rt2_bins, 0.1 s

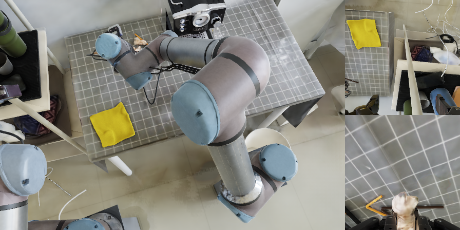R 617 -18 815, 42 -26 -87, 50 86 -1, 25. L 377 357 1158, 48 0 -88, 3 100 1, 88. Camera -25 50 1743, 33 -13 -93, -36 -93 0

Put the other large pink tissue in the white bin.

0 128 128 128 128 128 128 255 128 128 128 128 128 128 0
